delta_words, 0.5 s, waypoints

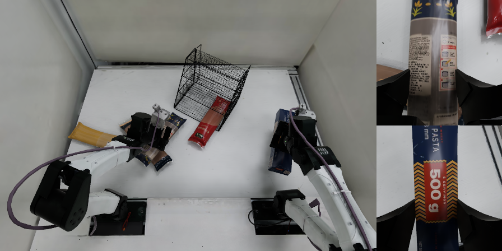R 370 715 339, 26 70 67, 94 -1 -35, 63. L -121 798 403, 39 69 61, 85 -1 -53, 69. Camera 854, 0 87 50, 100 0 0

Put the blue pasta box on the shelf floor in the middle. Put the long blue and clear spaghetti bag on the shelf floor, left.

R right 0 close 40 L right 84 down 7 away 153 tipaway 5 tipright 2 close 41
